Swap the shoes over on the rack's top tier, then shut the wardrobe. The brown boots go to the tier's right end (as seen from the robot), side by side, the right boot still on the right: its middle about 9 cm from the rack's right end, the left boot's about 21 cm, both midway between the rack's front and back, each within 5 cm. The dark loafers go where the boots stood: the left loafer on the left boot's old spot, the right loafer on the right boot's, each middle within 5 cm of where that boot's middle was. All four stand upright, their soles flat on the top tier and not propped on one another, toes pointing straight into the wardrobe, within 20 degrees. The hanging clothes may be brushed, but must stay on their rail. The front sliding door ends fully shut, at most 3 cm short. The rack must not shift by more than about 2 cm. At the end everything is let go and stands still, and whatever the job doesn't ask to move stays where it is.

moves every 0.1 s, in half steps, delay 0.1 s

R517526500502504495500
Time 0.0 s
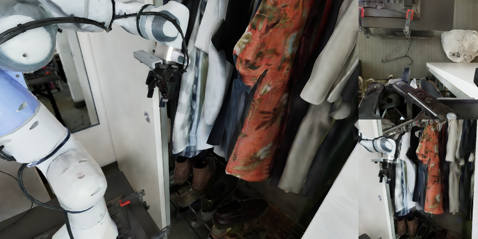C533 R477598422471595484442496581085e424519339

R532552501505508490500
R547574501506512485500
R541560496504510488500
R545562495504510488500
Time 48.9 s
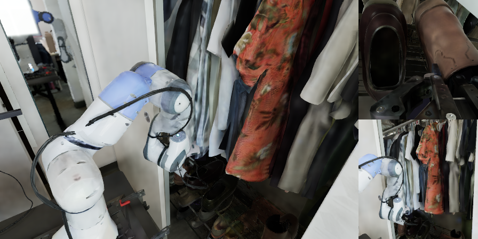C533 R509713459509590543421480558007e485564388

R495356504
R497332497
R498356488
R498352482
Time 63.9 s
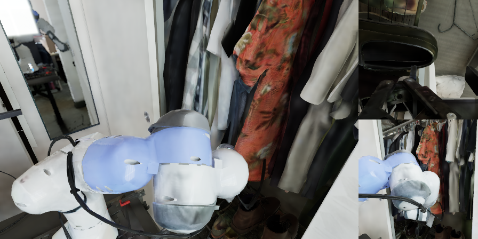C533 R536711404489598518434506425067e502573314

R514514523
R511512519
R507510514
R505506507
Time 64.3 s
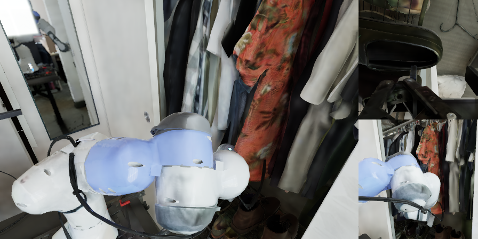C533 R537712406489598519435507425067e503575315

R503504501
R501502496
R500500494
R501500496
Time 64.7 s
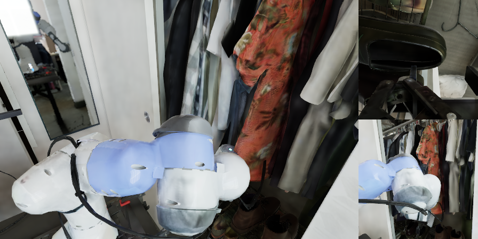C533 R538713407489597520435508425067e503576315

hold
hold
hold
hold
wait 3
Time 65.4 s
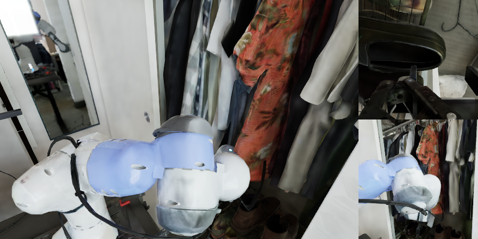C533 R538713407489597520435508425067e503576315

R499496498
R498524501499502498500
R497552503499504498500
R494572508
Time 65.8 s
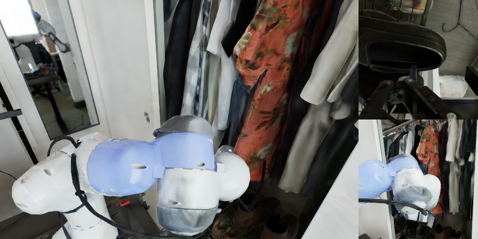C533 R538715407490597520435509424067e504577316

R493584517500508500500
R494582525501508502500
R495578529503508503500
R498560524503506503500
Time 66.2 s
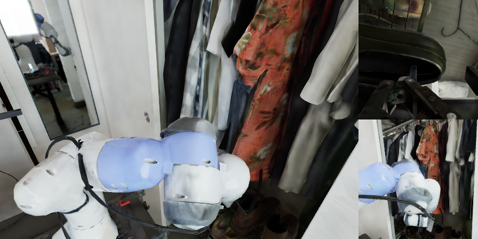C533 R537724407491598518435508424067e506581320

R499542522503506503500
R499526515503506503460
R500516513503508503460
R500512511503506503460
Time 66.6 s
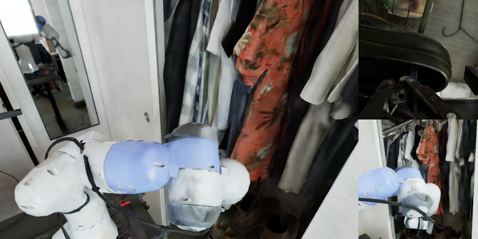C533 R537729408491598518435508424059e508586322

R498512511503506503460
R495514510501506504460
R491514503499506504464
R494514500499506504472
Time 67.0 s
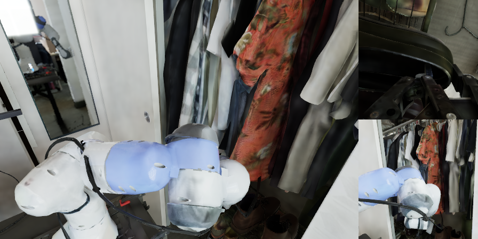C533 R537729410491598520435510425028e508586322

R496514499499502503472
R495514498499502503472
R495514498
R495514498
R495512498
R495512498
R493488498
R493464498
R487430494
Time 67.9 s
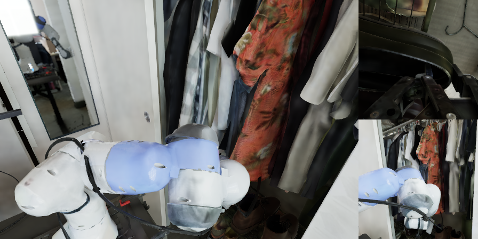C533 R537729410492598520434509426028e508586322

R482398491
R478364486e458386464
R473344478e445364464
R468336469
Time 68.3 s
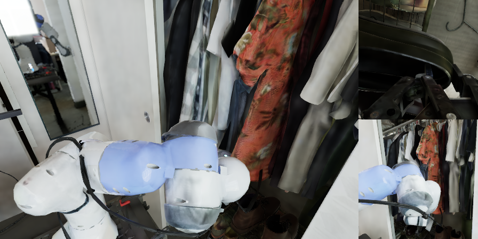C533 R537720411491597522432510427028e506581319

R460334463496496499490
R462376464496494499490
R467418467494494500490
R474456473494494502490
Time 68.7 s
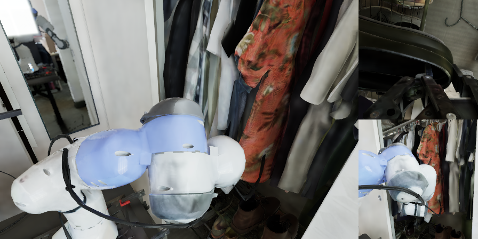C533 R535701409492597522432510428028e499566315

R480472484
R487476492
R492474494
R495476493
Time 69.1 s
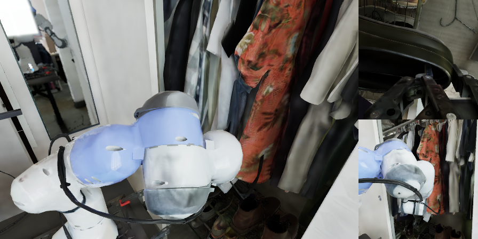C533 R532700407490597520432508427027e497563314

R499482492
R501488496
R502492499
R503496503
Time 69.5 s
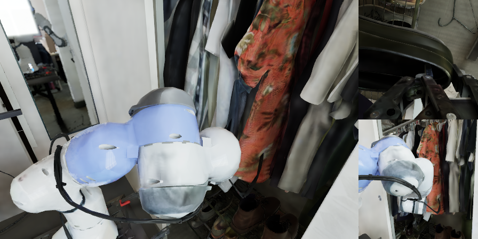C533 R531697406490598519433508426027e496561313

R504498505
R504500505
R504502505
R504502505
R504502505
R504502505
R504502505
R504502505
R504502505
R486496528
R470492553503500501490
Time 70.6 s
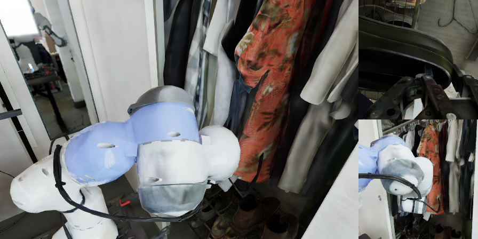C533 R531697406490598519433508426027e496560314

R452490576505500502490
R455492566
R452494570
R451496572505504502490
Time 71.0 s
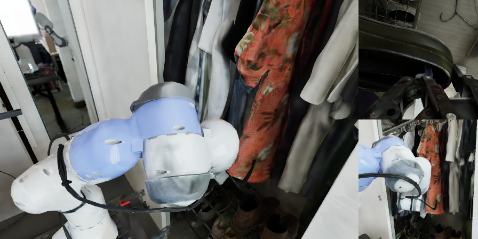C533 R526695414489597519435508424027e497560318

R447496580505504502490
R457496566505504502490
R456498568507504502490
R455500573507504502490
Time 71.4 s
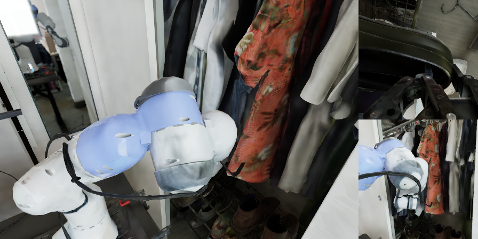C533 R519695424487597520435507424027e499560324

R452500582507504502490e513506555
R463502566507502502490e512506547
R463504570506502500490
R465506571504504501490
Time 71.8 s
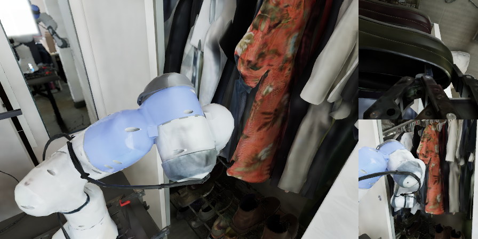C533 R512694434486597521435507424027e500560331

R462508579504506501490
R471510563504504501490
R470520567504504501490
R469530568505504502490
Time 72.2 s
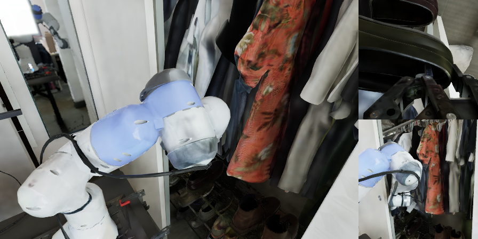C533 R505693443485596522436507424027e501561338

R470534566505504502490
R469554564507504502490
R472572560506504500490
R478572548504504501490
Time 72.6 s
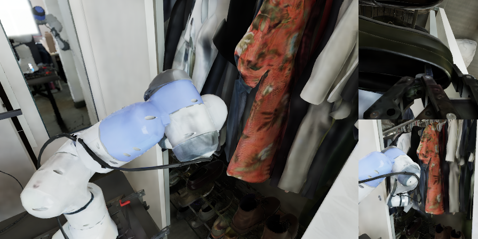C533 R500697452484596523435507424027e503564346

R485588537
R492600526
R495602517
R495602510
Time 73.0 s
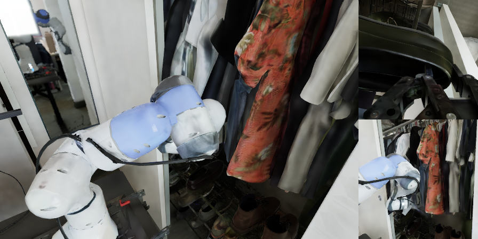C533 R497706458484596524435508424027e505571354

R494592506
R496582506
R495572504504500499490
R496558501
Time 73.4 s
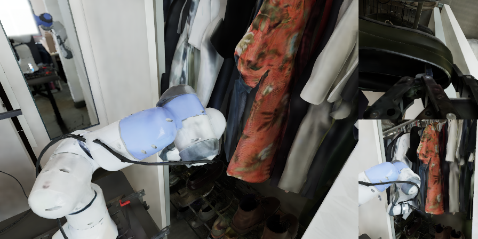C533 R497716459484596524435508425027e507579358

R496552499
R494548496
R494546496
R494546494e500524523
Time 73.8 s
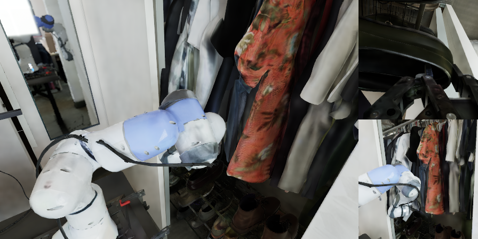C533 R497720460484595525435509425027e507583360

R491546493e500524523
R491546493
R491540493
R491532493
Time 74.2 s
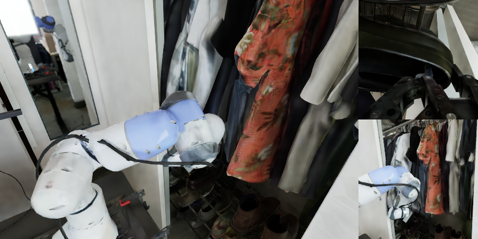C533 R497724460484595525435509424027e507584362

R490528491
R492526490
R492526488
R490526489
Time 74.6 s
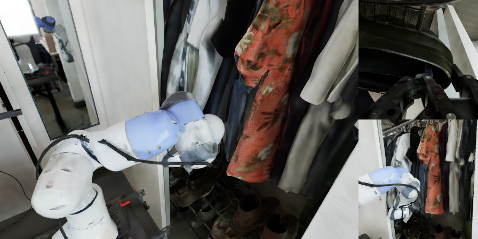C533 R497724460484595525435509425027e507585362

R490524491
R492516494
R497508499
hold
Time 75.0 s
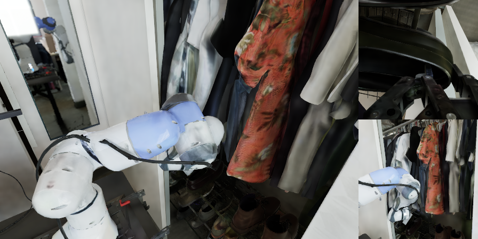C533 R496727459484595525435509425027e507587363

hold
hold
hold
hold
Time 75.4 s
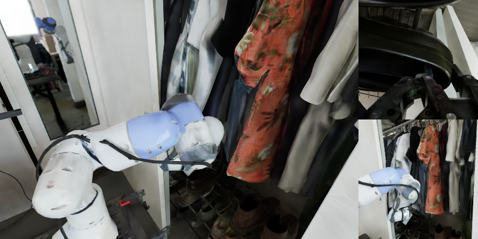C533 R496728459484595526435509425027e507587363

hold
R499498498498500501526
R499498498498500501526
R499498498498500501526
R501500496498500501520
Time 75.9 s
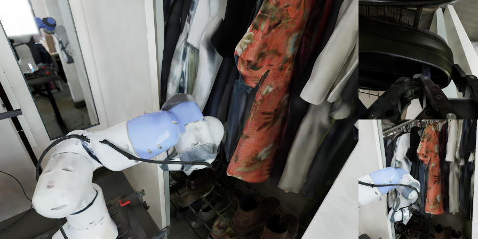C533 R496727460484595526435510425038e507587363

R499502492498500501511
R497502491
R497502491
R497502491
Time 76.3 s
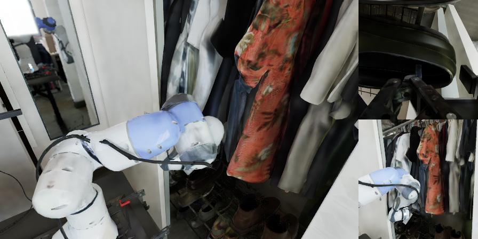C533 R497727460484595526435510425054e507587363

R497502491
R497502491
R497502492
R499502492
R500502494
R501476491
R503452490
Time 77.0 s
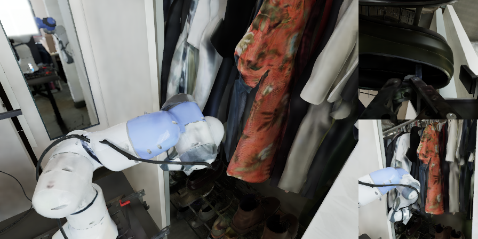C533 R496727459484595526435509425054e507586363

R504430488
R506414487
R504430488
R500454489
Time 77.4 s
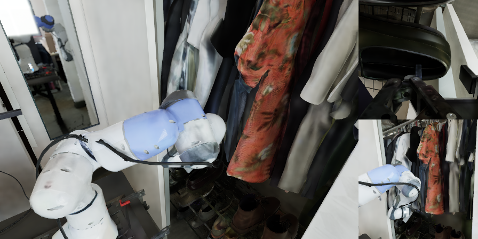C533 R497720458484595527434510426054e507582359

R495474493
R496484501
R500486506
R503486509
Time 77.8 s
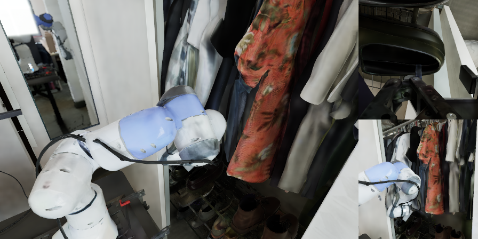C533 R497717456484595525434509425054e507578358

R503486508
R504488505
R503492503
R503494501
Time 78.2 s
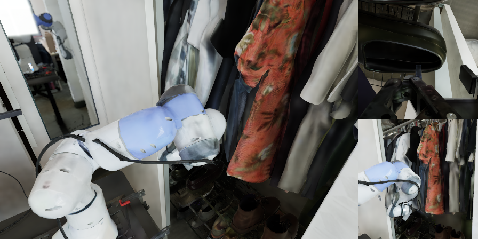C533 R497716457484595525435509425054e506578357

R503496501
hold
hold
hold
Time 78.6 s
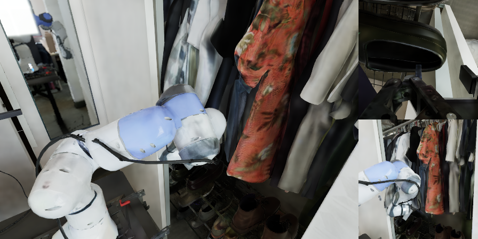C533 R497715457484595526435509425054e506577356

hold
R493494475508506512500
R489488449518510521500
R485480427528516531507
R482478417536518536507
R473468429539518539510
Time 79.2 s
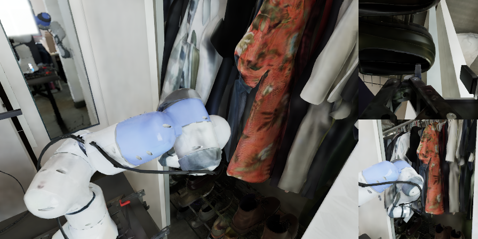C533 R497714448478593530431507428058e508578346

R465458449544518540500
R454438478544518540505
R447424499543516538500
R440404523540512537500
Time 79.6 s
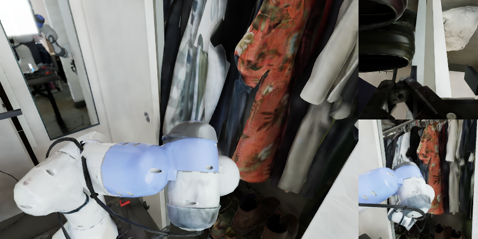C533 R493708436465581546424504435065e507585319

R437388539540508535500
R437376549538506536500
R438368553537506534500
R458406542529506524500
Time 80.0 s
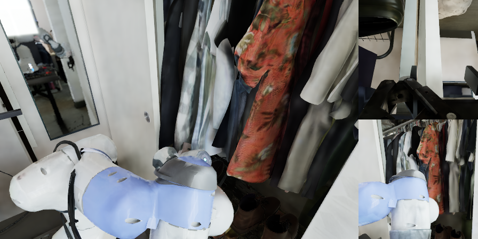C533 R484692438454566560421500439065e501593301

R476446529520504516500
R490480520511502509500e494534487
R500494517508502506500e500526500
R501498516506502504500
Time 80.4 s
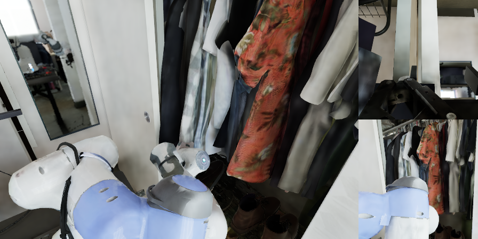C533 R480683441451557566420499440065e497597295

R503498516
R505500515
R506500513
R508502510
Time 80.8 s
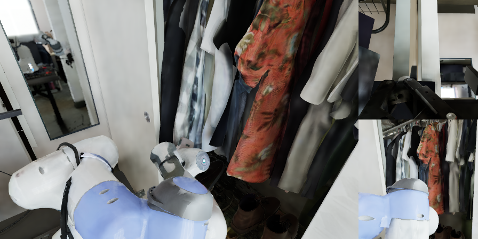C533 R479682442450555567420499440065e497599295

R506504506
R505504502
R503504501
hold
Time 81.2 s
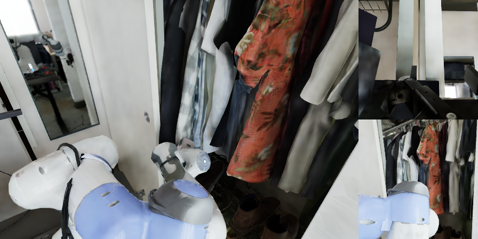C533 R480682443450554568419499441065e497600295

R497504499
R497504499
hold
hold
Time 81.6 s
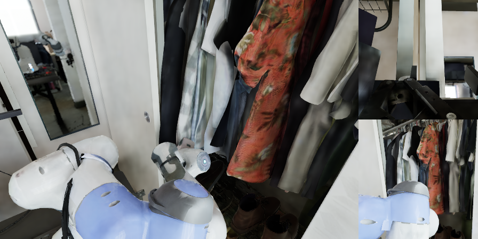C533 R480682443450554568419499441065e498600295

hold
R501502497
R501502497
hold
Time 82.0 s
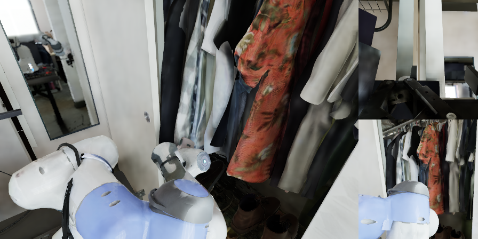C533 R480682443450554568419499441065e498600295

hold
hold
hold
hold
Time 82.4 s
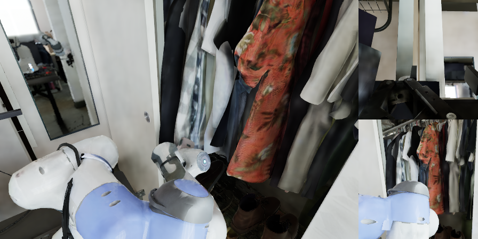C533 R480682443450554568419499441065e498600295

hold
hold
hold
hold
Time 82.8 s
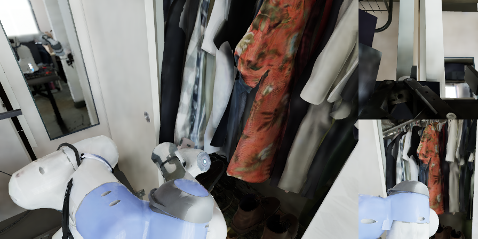C533 R480683443450555568419499441065e498600295

hold
hold
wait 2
R484516520
R470532540
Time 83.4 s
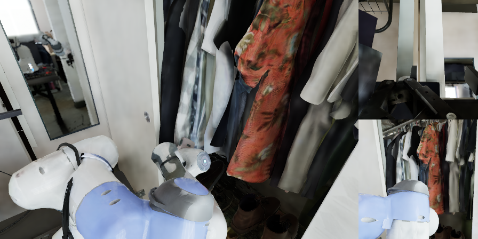C533 R480683443450555567419499441065e498600297

R460544554
R458548563
R468544560
R474540553
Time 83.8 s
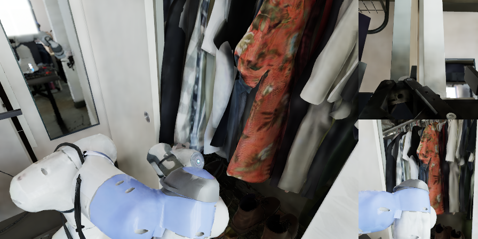C533 R474688449450555567419499441065e503601305

R485526537500500500460e519520548
R493516523503502501460e509520525
R500508513501502502460
R500504506501502504460
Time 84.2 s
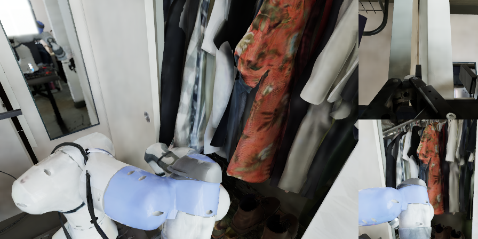C533 R472692454451556567420501440049e507601313

R499504504501502504460
R499504504501500504464
R497504503501500504465
R497504503501500504465
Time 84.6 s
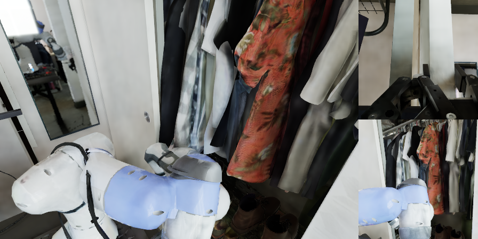C533 R472692454451556567420501441034e507601313

R497504503501500504465
R497504503
R497504503
R497504503
R497504503
R513504483
R529504462
R546504437
R563504414
R569504406
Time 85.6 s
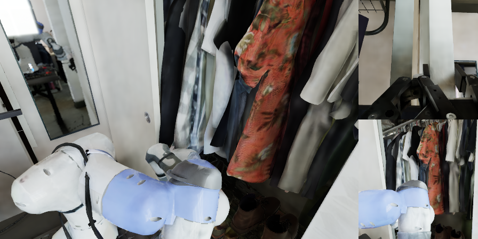C533 R473692453450554567420500440034e505603310

R578504395e442484395
R581504391e442476401
R581504391
R563504414495502498490
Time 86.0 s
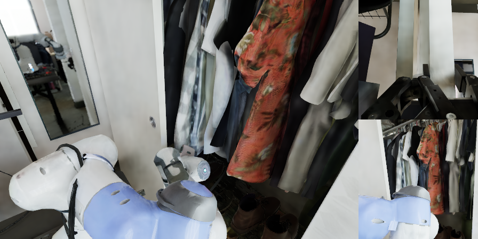C533 R481692442449552568420500440034e499604297

R563504414494502496490
R565504414494500496490
R570502408494500496490
R559502420494500496490
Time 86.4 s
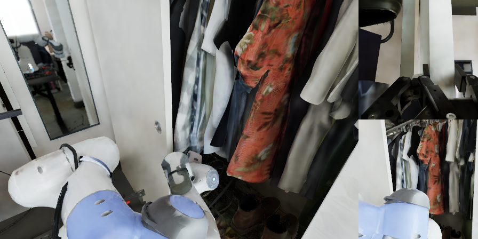C533 R488692432450552569419500441034e492603289

R565502412494500496490e463460462
R571502406494500496490e463456462
R577502397494500496490
R567502411492500496490
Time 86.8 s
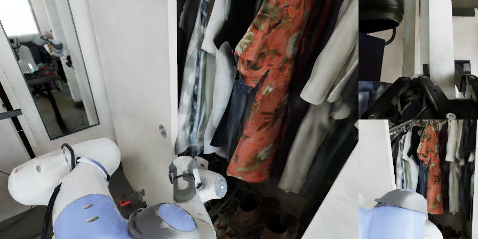C533 R494692424449552569419500441034e488602283

R571502406492500496490
R574502402492500496490
R578502397494500496490
R565502414494500496490
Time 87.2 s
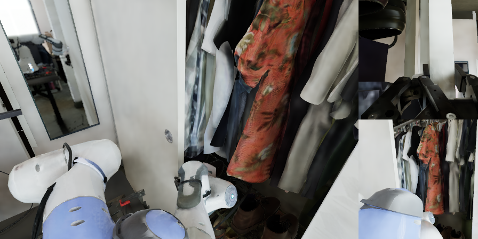C533 R501692415450552569419500441034e483599279

R568502411494500496490
R571502406494500496490
R570502408494500496490
R572502407494500496490e483468489
